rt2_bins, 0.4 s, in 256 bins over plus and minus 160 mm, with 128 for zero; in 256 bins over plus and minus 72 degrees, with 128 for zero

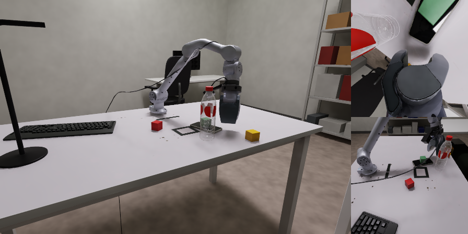R 493 119 63, 24 -24 -94, -56 76 -34, 72. Camera 1114 -517 334, -83 48 -28, 50 87 0

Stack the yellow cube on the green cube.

0 170 138 135 155 113 89 75
